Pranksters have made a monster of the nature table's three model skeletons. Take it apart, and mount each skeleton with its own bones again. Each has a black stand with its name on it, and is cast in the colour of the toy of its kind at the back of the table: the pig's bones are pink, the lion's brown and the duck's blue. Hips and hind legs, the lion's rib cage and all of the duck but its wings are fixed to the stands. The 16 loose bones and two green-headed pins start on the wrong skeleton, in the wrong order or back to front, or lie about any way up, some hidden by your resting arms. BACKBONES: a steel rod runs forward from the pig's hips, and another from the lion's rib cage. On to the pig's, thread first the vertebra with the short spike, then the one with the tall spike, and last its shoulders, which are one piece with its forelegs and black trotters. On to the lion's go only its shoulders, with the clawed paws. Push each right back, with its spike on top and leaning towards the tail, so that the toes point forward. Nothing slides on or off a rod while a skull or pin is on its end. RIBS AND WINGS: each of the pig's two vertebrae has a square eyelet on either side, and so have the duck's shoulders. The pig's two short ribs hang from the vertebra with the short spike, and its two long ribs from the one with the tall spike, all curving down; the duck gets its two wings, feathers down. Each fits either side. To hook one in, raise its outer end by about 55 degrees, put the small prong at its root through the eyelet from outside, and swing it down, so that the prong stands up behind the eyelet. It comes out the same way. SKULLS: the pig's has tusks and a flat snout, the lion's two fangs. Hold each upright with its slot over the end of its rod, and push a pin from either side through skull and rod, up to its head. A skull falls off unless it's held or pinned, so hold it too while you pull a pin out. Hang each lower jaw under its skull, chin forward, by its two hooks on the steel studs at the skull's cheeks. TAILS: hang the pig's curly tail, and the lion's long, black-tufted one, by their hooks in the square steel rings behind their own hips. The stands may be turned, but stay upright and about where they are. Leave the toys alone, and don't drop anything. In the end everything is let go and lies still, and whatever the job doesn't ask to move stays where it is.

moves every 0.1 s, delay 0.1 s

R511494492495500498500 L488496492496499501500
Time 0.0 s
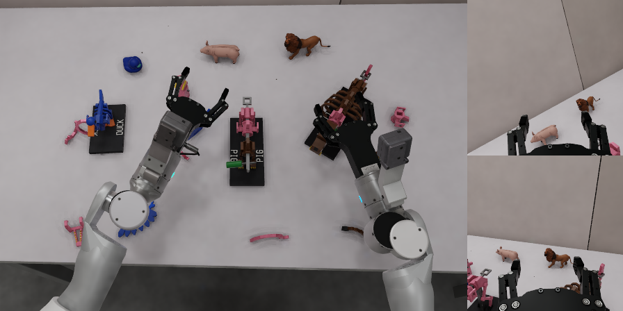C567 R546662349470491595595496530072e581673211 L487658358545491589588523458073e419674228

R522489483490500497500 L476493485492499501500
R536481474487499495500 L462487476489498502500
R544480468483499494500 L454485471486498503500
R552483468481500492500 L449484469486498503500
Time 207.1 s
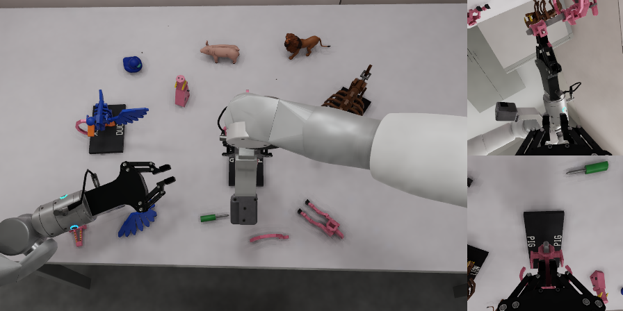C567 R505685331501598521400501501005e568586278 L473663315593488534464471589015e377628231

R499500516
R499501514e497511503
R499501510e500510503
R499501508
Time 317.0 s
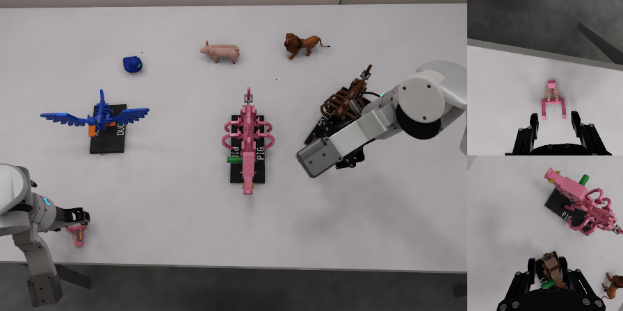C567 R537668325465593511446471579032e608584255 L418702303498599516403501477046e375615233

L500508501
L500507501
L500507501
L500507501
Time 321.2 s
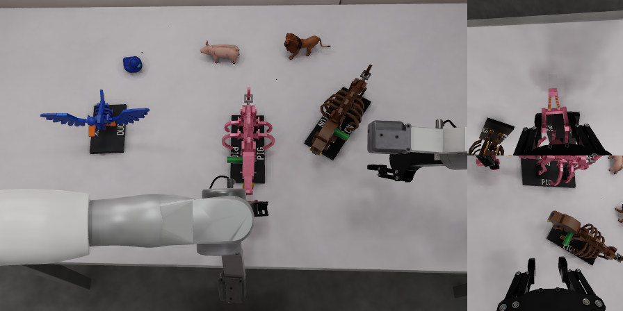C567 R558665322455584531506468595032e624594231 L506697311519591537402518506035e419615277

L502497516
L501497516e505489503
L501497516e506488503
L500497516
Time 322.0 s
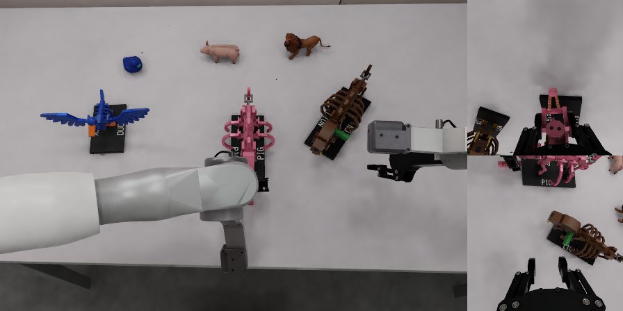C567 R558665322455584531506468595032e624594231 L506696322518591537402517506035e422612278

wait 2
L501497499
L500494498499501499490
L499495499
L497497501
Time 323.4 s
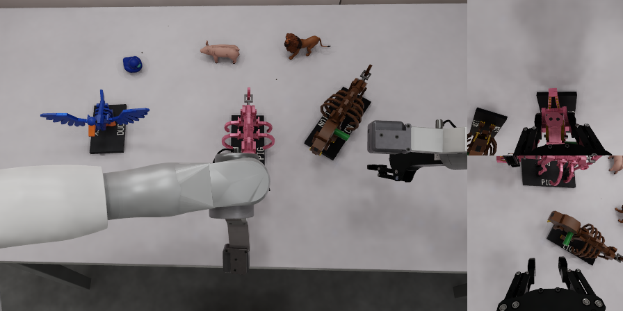C567 R558665322455584531506468595032e624594231 L505693321510593536400509505035e426607279

L501496501500499506490e519484503
L498497504
L498500502
hold
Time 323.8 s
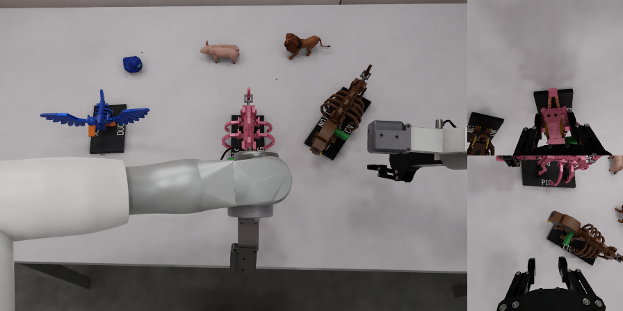C567 R558665322455584531506468595032e624594231 L506692321503593536400501504035e433603280

hold
L500499501500496500490
L500497502499493501490
L502496501499496501490
L502495500e507482499
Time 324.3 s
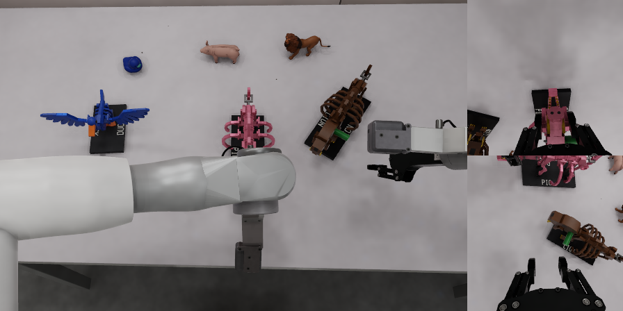C567 R558665322455584531506468595032e624594231 L505692321500593536400501499035e434602280

L500494500501500500490e506477498
L498492503503501501490
L499497501500500500490
L500499501
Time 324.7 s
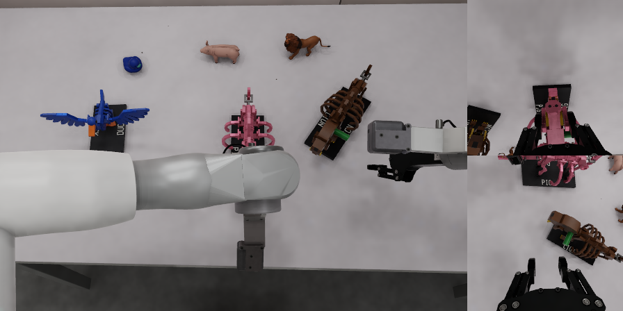C567 R558665322455584531506468595032e624594231 L506689321500593536400501498035e436597280

L499499504498500500490e506490499
L500500505496500500490e507489499
L498498508497500501490
L499499507497500500490
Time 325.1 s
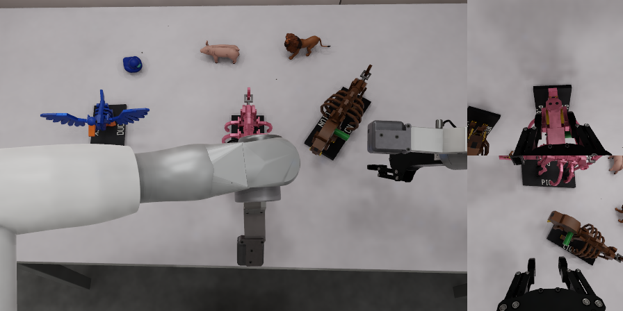C567 R558665322455584531506468595032e624594231 L506689323500595532400501498035e437594280

L500501504
L500503501
L500505500499500500490e505496500
L500507500e506496500
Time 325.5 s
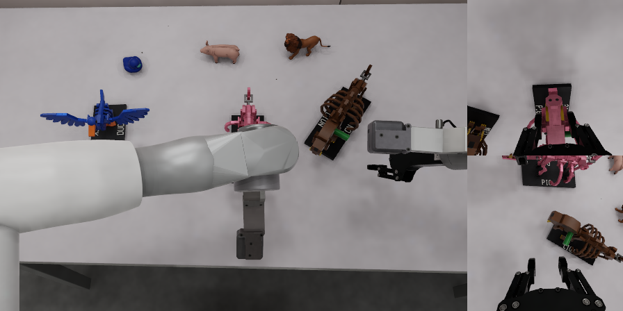C567 R558665322455584531506468595032e624594231 L506690324501595530400501498035e438595280

L499503501
hold
hold
hold
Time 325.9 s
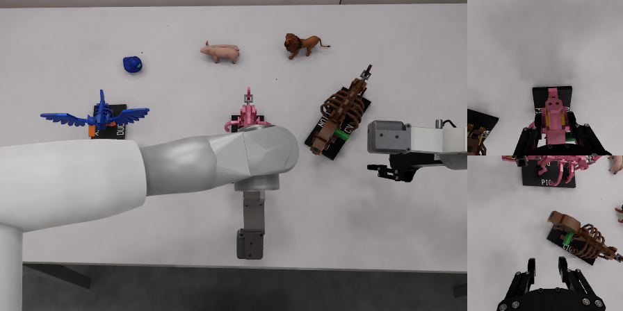C567 R558665322455584531506468595032e624594230 L506691324500596529400501498035e439594279

R513498499499510504500 L500501500499500500514
R526496498498520508500 L500501500499500500512
R535495497498526511500 L500488497500500500510
R537494496498527512500 L500476492
R538495495498528512500 L498469492500498498500
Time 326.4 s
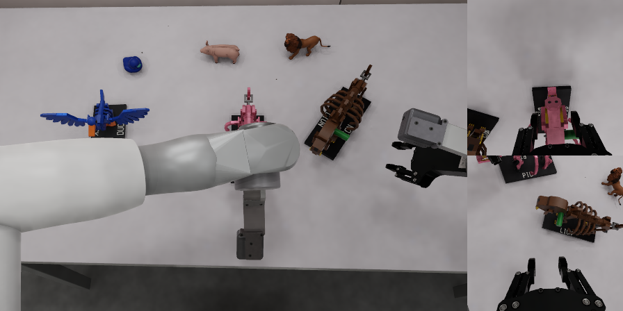C567 R569663321455579542537473589032e627599220 L506688323500596528400500498045e439592279

R538495496498528512500 L494470493500496497500
R537495496498528512500 L482479496499488493500e474481490
R538494496498528512500 L473488498498481488500e463487488
R536494496498527511500 L462491502498477487500
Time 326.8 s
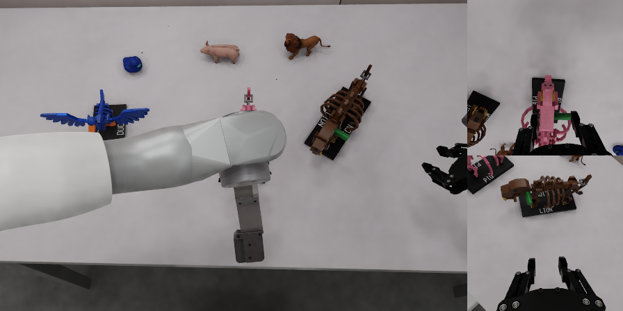C567 R585661319463573558574486566032e628607206 L501679320505596527401509485045e430586276

R535494497498526510500 L460492499498475485500
R526496497499519508500 L460493499498474484500
R519497498500512505500e499500489 L461493498497474484500
R509498498500506503500e500496495 L461492499497474484500
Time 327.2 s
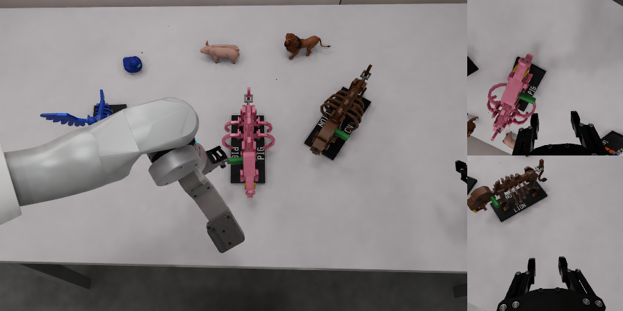C567 R597659317474569567592498538032e627612198 L485676321516595527418528450045e409587268

R504502498 L462492499497475484500
R501502499 L462492499497474484500
L461492499498474484500
L461492499498474484500
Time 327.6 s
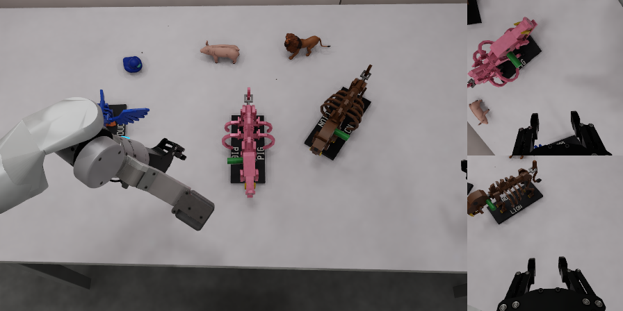C567 R599659317475569568594500535032e627611197 L469673321527591530451540423045e390593255

L461492499497474484500
L461492499497474484500
L461492499498474485500
L461492499498474485500
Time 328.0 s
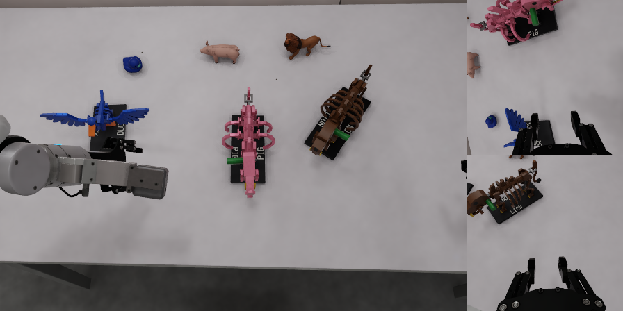C567 R599659317475569568594500535032e627611197 L453669321535586538493543410045e377601238

L461493499497474484500
L460493500497474484500
L460493500497474485500
L460493499498474485500
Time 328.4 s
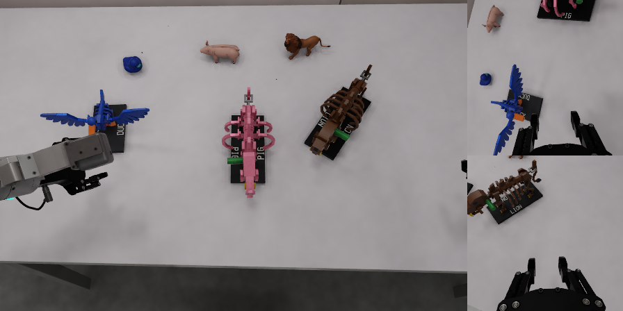C567 R599659317475569568594500535032e627611197 L438666322538579548537534414045e372607222

L460492499498474484500
L460492499497474484500
L459492500497474485500
L460492500498475486500
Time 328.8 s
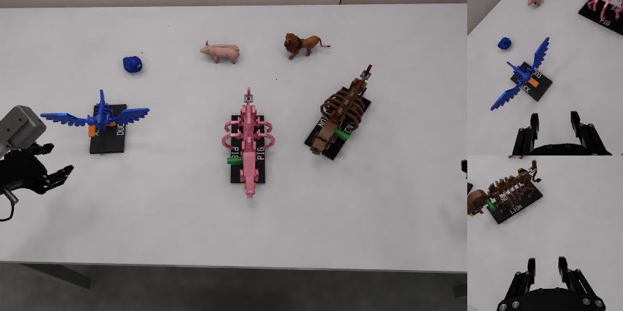C567 R599659317475569568594500535032e627611197 L422663322536573558573517434045e371613208

L463493500498477487500e502502479
L473495500499483491500e502498486
L480499499498489495500
L490500498499495497500
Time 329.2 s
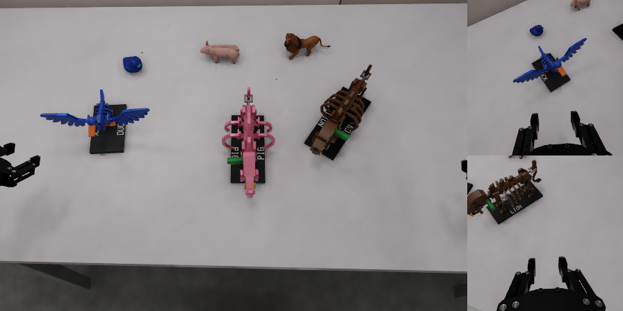C567 R599659317475569568594500535032e627611197 L409660323530570565590501457045e371614201

L495500499
hold
hold
hold
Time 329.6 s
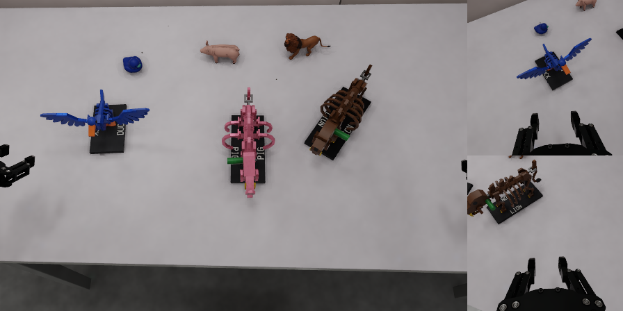C567 R599659317475569568594500535032e627611197 L408660323529569566592500460045e371615200

hold
hold
hold
hold
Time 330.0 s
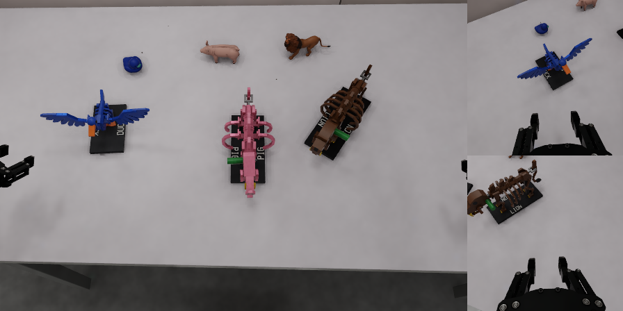C567 R599659317475569568594500535032e627611197 L408660322529569566592500460045e371615200

hold
hold
hold
hold
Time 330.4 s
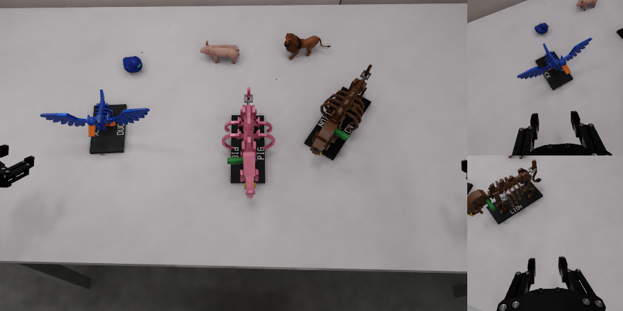C567 R599659317475569568594500535032e627611197 L408660322529569566592500460045e371615200

hold
hold
hold
hold
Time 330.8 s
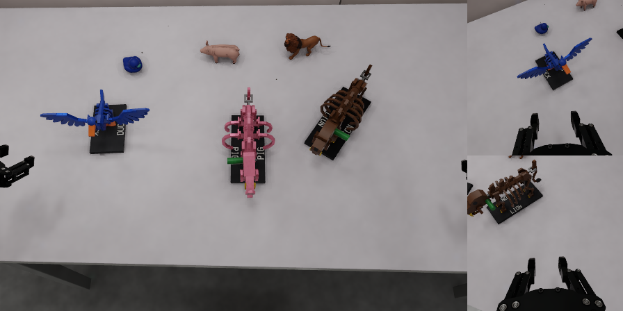C567 R599659317475569568594500535032e627611197 L408660322529569566592500460045e371615200

done
